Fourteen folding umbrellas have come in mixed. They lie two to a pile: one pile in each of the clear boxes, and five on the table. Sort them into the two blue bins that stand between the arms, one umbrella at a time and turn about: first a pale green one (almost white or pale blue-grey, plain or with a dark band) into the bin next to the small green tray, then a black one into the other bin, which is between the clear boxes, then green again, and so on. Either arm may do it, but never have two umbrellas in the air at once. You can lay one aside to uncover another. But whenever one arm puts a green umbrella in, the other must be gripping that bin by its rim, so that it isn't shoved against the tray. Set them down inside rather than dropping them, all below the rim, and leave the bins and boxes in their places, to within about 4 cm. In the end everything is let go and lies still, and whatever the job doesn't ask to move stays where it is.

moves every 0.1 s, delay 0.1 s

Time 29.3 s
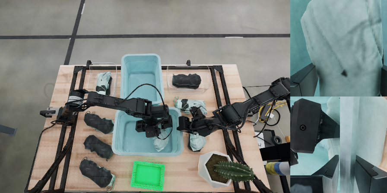C566 R534692294431572503572569499016 L515714296540588475409541496060

L504512500501502500490
L504510500
L504509500501501500490
L503508499500502500490
L502506500
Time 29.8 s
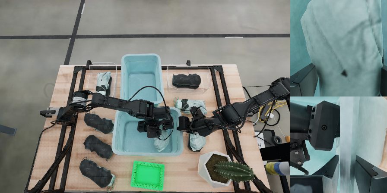C566 R534692294431572503572569499016 L516719296540588475409541499060

L501506498
L502505500
L502506500500501499490
L501505499
L501506498
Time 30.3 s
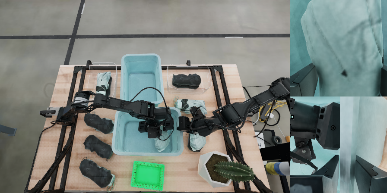C566 R534692294431572503572569499016 L517722296540588474409542500060

L501505499
L501506500
L501505499
L501505500
L500505499
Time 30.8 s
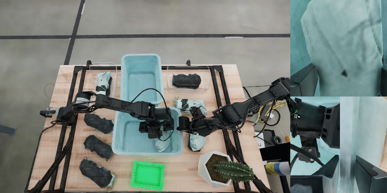C566 R534692294431572503572569499016 L518724296540588474409542500060

L499505498
L498506499
L498506499
L499504500
L499502500
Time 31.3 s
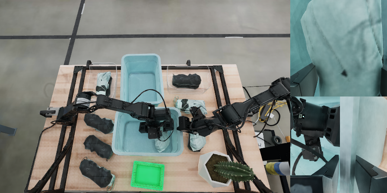C566 R534692294431572503572569499016 L518726296541588474409542500060

L499502499
L499502499
L498503499
L498502500
L499502500
L499502499
hold
hold
L498502499
hold
L499502500
hold
L498503500
hold
L499503500
hold
hold
hold
L499502501
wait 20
L500500499501501500522
L502497501500500500522
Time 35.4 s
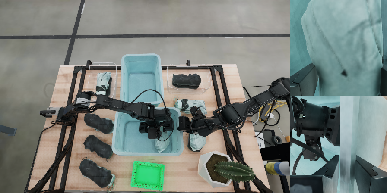C566 R534692294431572503572569499016 L518726296540588474409542500061

L498495501501500500519
L496489502
L495485503
L495485503
L495485503
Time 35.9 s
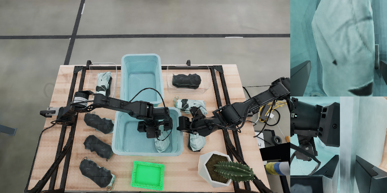C566 R534692294431572503572569499016 L515722297540588475409541501080

L495485502
L496490502
L496490500500500501500
L494489498500498502500
L493485497
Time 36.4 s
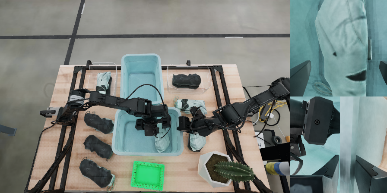C566 R534692294431572503572569499016 L512717298538589476408539501080

L492486498500498500500
L492487498500498500500
L492486497500497501500
L492486498499497501500
L496490498
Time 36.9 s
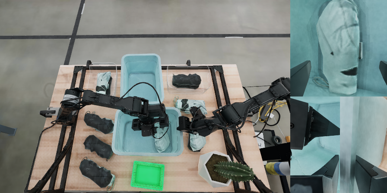C566 R534692294431572503572569499016 L508710297538590477408538496080

L495492496500498500500
L493491495500497501500
L491488494499497501500
L492487495499496501500
L491489493500496502500
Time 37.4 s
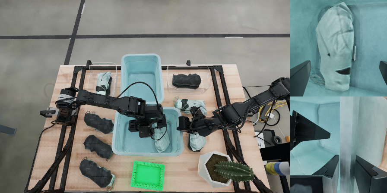C566 R534692294431572503572569499016 L505706295537590478407536492080

L491489494500496502500
L492488494499496501500
L492488495499497501500
L492488495500496501500
L491491494499496502500
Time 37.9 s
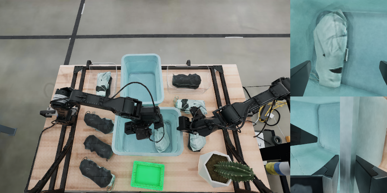C566 R534692294431572503572569499016 L500701292535591480407533486080

L491489494499496501500
L491490494499496501500
L491489494500495501500
L490488492499496501500
L491489494500496501500
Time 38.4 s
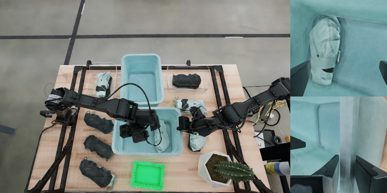C566 R534692294431572503572569499016 L495697289534592482407530479080

L491489493499496501500
L491491494499495501500
L490490493499496501500
L490490493500496501500
L490491493500496501500
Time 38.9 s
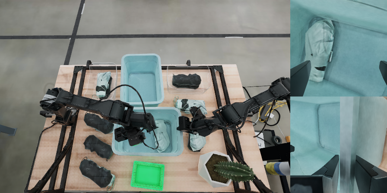C566 R534692294431572503572569499016 L490692285532593483408527472080

L491490494499495501500
L489490493499496501500
L490490493499496501500
L491492493500496501500
L491492493499496501500
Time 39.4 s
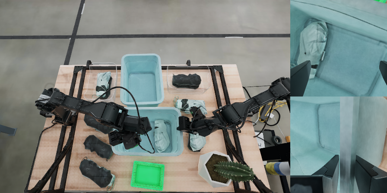C566 R534692294431572503572569499016 L485688282531594484409524465080

L490491493499495501500
L488493493499495502500
L489493492500496501500
L489493492500496501500
L489492494499495501500
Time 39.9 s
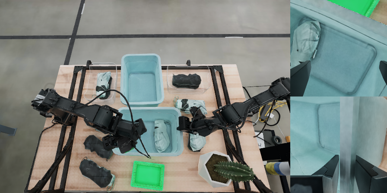C566 R534692294431572503572569499016 L480685278530595487412522459080

L489492493499495501500
L490493493499496501500
L490495492499496501500
L489496492499496501500
L488497492500496501500
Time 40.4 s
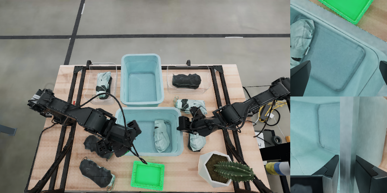C566 R534692294431572503572569499016 L474683274528595487415519452080

L488497491500496502500
L488498492499495502500
L488498492499495501500
L488498492499496501500
L489498491500496502500
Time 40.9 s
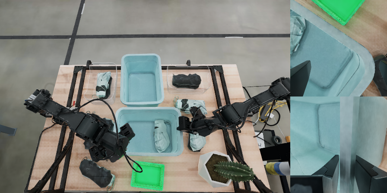C566 R534692294431572503572569499016 L468682270526596489418516446080

L489499492500496502500
L489500492500495501500
L489502492499495501500
L489500492499495501500
L488501491499496502500
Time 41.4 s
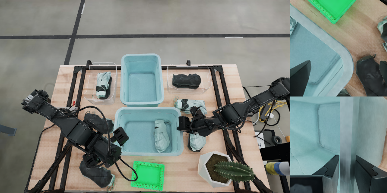C566 R534692294431572503572569499016 L462682266524597490422513439080

L489500491500496501500
L488500492500496501500
L489501491499496501500
L489503492499496501500
L489504492499495502500
